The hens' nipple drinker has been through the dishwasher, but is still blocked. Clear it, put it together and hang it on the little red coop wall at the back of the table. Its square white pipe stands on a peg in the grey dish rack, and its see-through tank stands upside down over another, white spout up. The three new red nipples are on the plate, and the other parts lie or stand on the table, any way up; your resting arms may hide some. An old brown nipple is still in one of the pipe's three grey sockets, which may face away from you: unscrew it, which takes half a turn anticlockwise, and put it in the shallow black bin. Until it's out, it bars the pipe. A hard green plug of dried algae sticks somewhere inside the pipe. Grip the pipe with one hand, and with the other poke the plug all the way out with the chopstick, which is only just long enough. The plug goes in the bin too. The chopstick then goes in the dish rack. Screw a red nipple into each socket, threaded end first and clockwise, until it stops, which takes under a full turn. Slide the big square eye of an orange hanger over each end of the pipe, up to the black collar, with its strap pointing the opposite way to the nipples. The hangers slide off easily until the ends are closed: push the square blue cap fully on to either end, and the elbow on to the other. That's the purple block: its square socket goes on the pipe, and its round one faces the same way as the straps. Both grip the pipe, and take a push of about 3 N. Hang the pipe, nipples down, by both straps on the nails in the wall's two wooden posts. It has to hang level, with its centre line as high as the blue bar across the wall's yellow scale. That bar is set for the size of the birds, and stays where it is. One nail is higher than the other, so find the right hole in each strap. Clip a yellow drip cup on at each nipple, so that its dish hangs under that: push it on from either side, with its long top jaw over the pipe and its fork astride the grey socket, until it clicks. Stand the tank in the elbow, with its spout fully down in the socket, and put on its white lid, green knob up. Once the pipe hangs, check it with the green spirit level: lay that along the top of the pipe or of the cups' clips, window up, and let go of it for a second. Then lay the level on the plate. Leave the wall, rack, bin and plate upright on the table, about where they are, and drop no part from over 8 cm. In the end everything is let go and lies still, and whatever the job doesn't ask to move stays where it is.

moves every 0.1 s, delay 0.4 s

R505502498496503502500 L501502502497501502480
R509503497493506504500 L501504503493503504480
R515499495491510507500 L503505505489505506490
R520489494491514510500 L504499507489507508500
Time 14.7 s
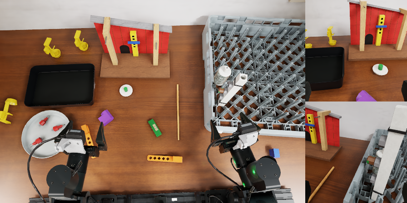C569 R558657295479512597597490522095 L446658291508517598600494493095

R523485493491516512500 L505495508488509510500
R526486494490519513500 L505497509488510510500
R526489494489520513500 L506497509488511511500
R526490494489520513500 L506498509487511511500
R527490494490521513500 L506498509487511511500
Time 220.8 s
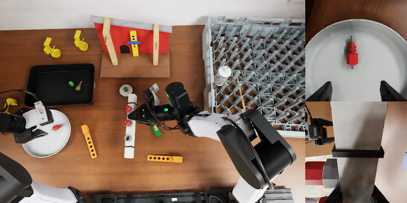C569 R479676299405530491529595507024 L402683294526596510545498411051

L502504505502498496500
L501503503502498496500
L501502502501499497500
hold
hold
hold
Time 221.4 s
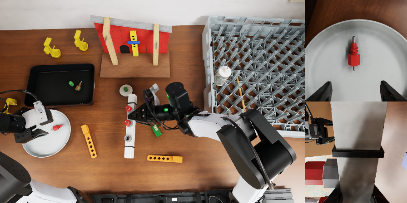C569 R479676299405530491529595507024 L402684294528595512546498411051

hold
hold
L505510501
L510518502500502500500
L513519499
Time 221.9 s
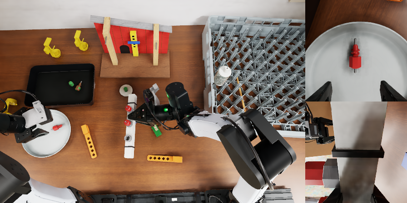C569 R479676299405530491529595507024 L403684295529595513547498412051

L518522495497502496500
L517522497497502497500
L517521497497501497500
L516519496497501497500
L514515495497501497500
L513513496497501497500
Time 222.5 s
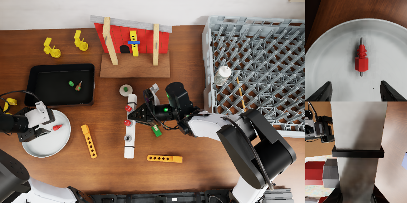C569 R479676299405530491529595506024 L402690297527595516546501411051

L513513498497501497500
L513514498497501497500
L513514498497501497500
L513513497497501497500
L513511496498501498500
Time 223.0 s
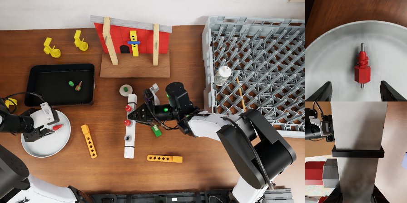C569 R479676299405530491529595506024 L403694298528595515546501411051

L512509495498501498500
L512507494497501498500
L511505494497502498500
L511505494497502498500
L511505494497502498500
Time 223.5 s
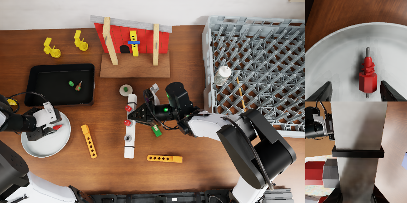C569 R479676299405530491529595506024 L404696299528595516547501412051

L509505495
L505503497
L502502498
hold
hold
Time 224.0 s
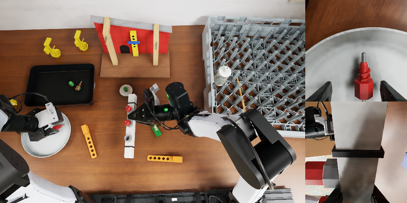C569 R479676299405530491529595506024 L406697298529595514545499411051

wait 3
L500500499500500500460
L500500499500500500460
L499500500500500500477
L499499500500500500491
L499499500500500500491
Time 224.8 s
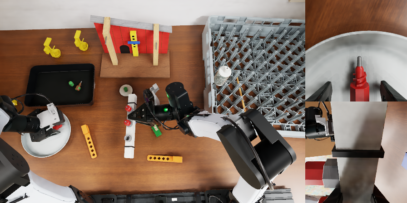C569 R479676299405530491529595506024 L407698298530595513545498411031

L499499500500500500491
R500500502500499498490 L501488501501500502490
R500500505500498498490 L503476501501501503490
R499497509503496498490 L510464503502503507490
R499495512504495499490 L512453509506505513490
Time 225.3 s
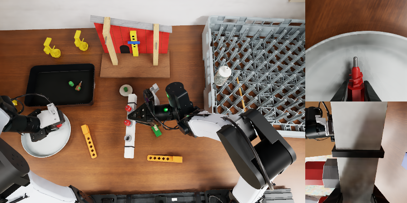C569 R479676299405530491529595506024 L407698298530595513545498411017

R500497509504496500490 L508459511507504512490
R500499508504495500490 L513464508506504513490
R501503506502494498490 L518468506505505515490
R501504506502495499490 L519470505505505514490
R500501508504495500490 L518466506506505516490
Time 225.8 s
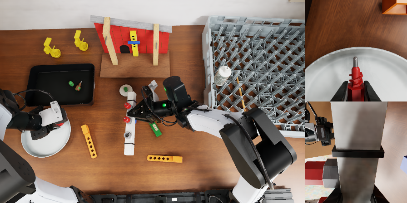C569 R479674302407534488533594505024 L412688299524596514540503408017

R500502508503494500490 L519467504505505517490
R500502507503495500490 L517471503504504515490
R500501507503495500490 L517469502505503516490
R501502507502494499490 L518468503505503517490
R500502507502494500490 L516469504506503516490
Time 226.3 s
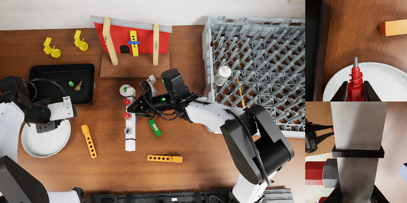C569 R479674305409538484537593505024 L421677303509598517527514405017

R500502507503495501490 L514465506507503517490
R500502504503495501490 L515461509508503518490
R500503502502496501490 L512461510509503516490
R501503502502497502490 L514459510511503518490
R501503501501497502490 L518459507511504520490
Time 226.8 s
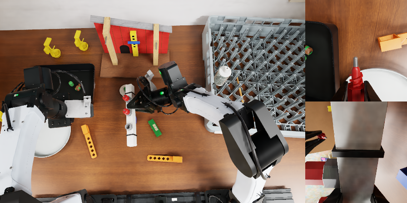C569 R478674308411540480540591507024 L432670303493598519514520403017

R501504500 L524463502512506522490
R501504500 L524467498514506523490
R501504499 L522473492514505523490
R501504499 L521480488514505523490
R501503499 L520486484513504524490
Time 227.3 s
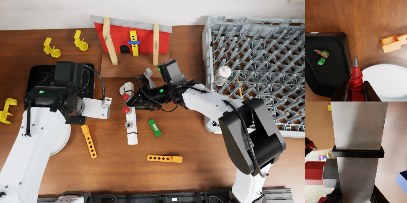C569 R478673309411541479540591510024 L445661305476594526495526403017

R501502499 L520488485513504524490
L521486487514504523490
L522488489514504522490
L512489496512501515490
L512488499513501512490
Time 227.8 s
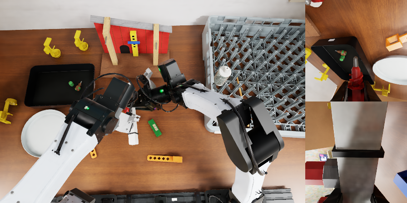C569 R479674309411540477538592510024 L461657299458581541469530410017

L513488499513502511490
L517489499512503511490
L515491502512502507490
L513490504512501504490
L512490505510501503490
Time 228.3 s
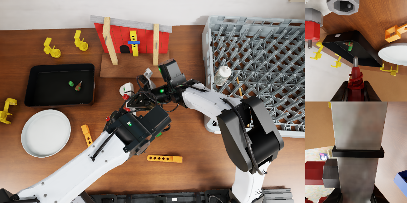C569 R479674309411539477538592511024 L470658293445566550454526415017

L511491505509501502490
L509490506508500500490
L507491506508500499490
L506493507507500499490
L507495507506500499490
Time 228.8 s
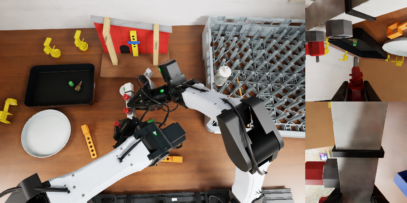C569 R479674309411539477538592511024 L474660291440558555448524418017

L507496506506501499490
L506495506506501499490
L504493506506501499490
L503493506505500499490
L503493505505500500490
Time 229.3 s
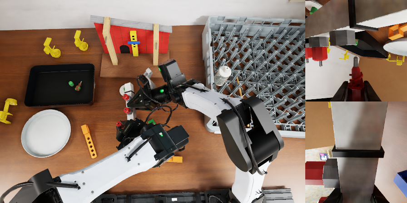C569 R479674309411539477538592511024 L476661291439556556448525418017

L503493505505500500490
L504492506506500499490
L503492505505501498490
L503493504503501499490
L502494502
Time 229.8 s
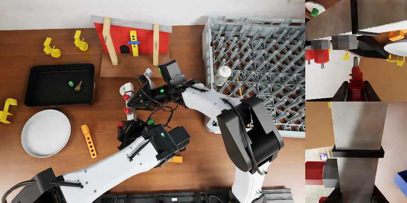C569 R479674309411539477538592511024 L476661291439556557448526419017

L501495501
L501498501
hold
hold
L500501499
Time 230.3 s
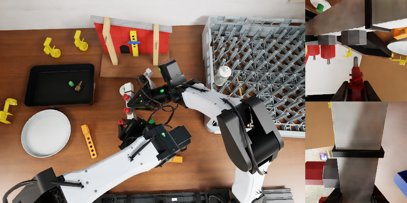C569 R479674309411539477538592511024 L477660292440554559447529420017

L502503500
L503505499501500500490
L504508499
L503508499
L501510500500499502490
L501512500499499503490
L501511499499499503490
L500509499
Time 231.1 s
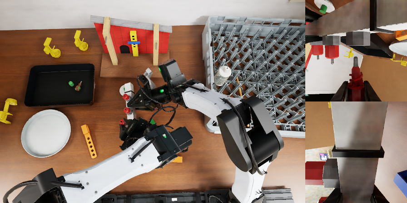C569 R479674309411539477538592511024 L478660292441554560447531421017

L499507499
L499506499
L499506499
L499506499
L499505499
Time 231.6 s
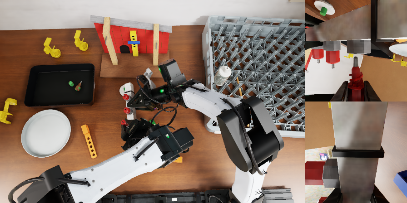C569 R479674309411539477538592511024 L479661293440553560447530421017

L499504499
L499503499
L499502499
L498502499
L499501499
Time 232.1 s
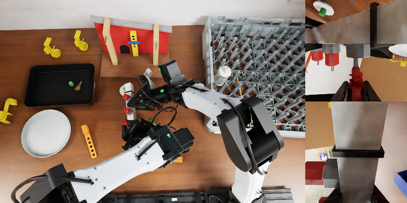C569 R479674309411539477538592511024 L479662293440553560447530420017

L498501499
hold
hold
hold
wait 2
L501502500
